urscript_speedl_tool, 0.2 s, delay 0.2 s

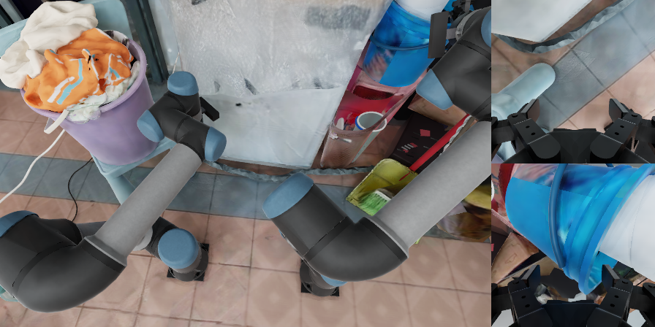R 533 409 639, 32 55 77, -17 -77 62, 72. L -159 784 536, -1 100 -1, 68 0 -73, 85. Camera 1089, 2 86 51, 100 -2 0

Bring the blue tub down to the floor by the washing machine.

speedl(in_tool([0.002, 0.003, 0.053, 0.01, -0.03, 0.02]), a=5) # right
rq_move(39) # right
speedl(in_tool([0.000, 0.000, 0.000, 0.00, 0.00, 0.00]), a=5) # left
rq_move(0) # left
